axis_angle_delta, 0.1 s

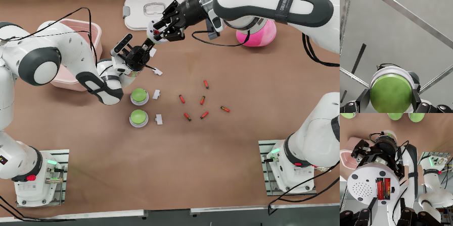R 317 -6 468, -3 81 -59, -100 -4 0, 36. L 344 5 412, 0 -50 87, -84 46 27, 67. Camera -272 -23 1195, 39 -1 -92, -5 -100 -1

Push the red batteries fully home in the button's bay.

right position: -0.7 0.1 -0.6; rotation: 0.11 0.03 -0.99 1.4
left rotation: 0.38 0.34 0.86 0.1; gripper: 2.7
